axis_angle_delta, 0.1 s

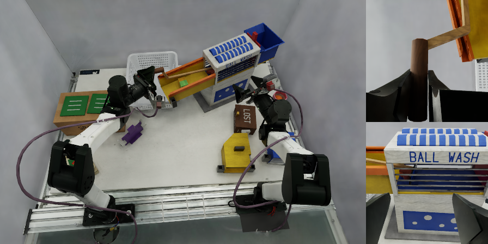R 411 -267 274, 89 38 23, 38 -92 7, 83. L 478 93 295, 65 -75 -6, 1 9 -100, 20. Camera -141 10 932, 51 -3 -86, -7 -100 -1

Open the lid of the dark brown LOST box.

right position: 0.0 0.0 0.0; rotation: -0.13 -0.18 0.98 0.1; gripper: 8.3
left position: -1.1 3.7 -2.2; rotation: -0.04 0.71 -0.70 2.8; gripper: 0.0
